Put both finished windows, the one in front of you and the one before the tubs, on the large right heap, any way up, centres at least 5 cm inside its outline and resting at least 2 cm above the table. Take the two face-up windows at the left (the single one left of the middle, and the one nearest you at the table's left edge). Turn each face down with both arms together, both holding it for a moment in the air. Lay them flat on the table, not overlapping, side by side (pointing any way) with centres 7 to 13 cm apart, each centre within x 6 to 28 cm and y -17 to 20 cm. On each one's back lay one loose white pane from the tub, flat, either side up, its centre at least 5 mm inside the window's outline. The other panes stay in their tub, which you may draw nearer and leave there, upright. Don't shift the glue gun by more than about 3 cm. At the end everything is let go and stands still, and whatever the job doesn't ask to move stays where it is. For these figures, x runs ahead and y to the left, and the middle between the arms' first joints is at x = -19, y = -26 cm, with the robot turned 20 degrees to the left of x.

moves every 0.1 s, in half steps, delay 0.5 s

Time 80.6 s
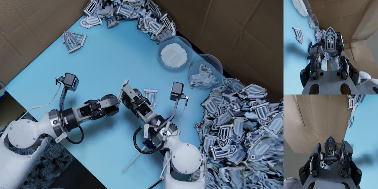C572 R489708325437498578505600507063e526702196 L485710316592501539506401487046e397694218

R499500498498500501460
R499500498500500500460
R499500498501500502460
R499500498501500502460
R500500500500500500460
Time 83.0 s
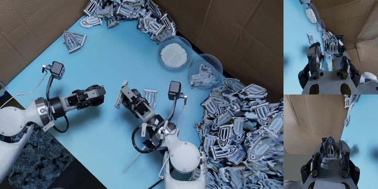C572 R488712325436510576518598502048e530702197 L474712325591514539524405480060e391692225

R500526511491496463490 L493498540516502528500
R498524512492496464490 L493498542514500529500
R498528512490496465490 L493498542514500529500
R499528509489496463490 L495496541516502528500
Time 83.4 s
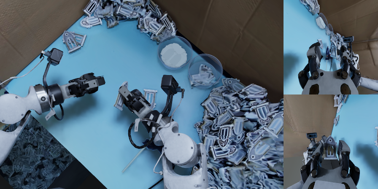C572 R487720327440532573543590496048e534702201 L472714334586529542543414471060e388690233

R500526511491496463490 L495498541516502528500e504494535
R496526512492496464490 L493502540514500529500e506494534
R496526512490496465490 L493502540514500529500
R496526512489494463490 L491502541514502529500
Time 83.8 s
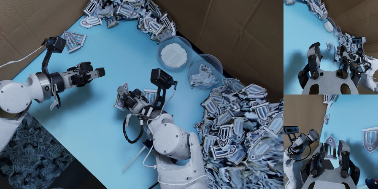C572 R487726328447550569562578492048e536700207 L470715341579541545558427465060e387689239

R496524512491494463490 L492502542514500529500
R498526512491496463490 L492502542514500529500
R498526512492496464490 L493502540514502529500
R499526513492496464490 L491502541514500529500
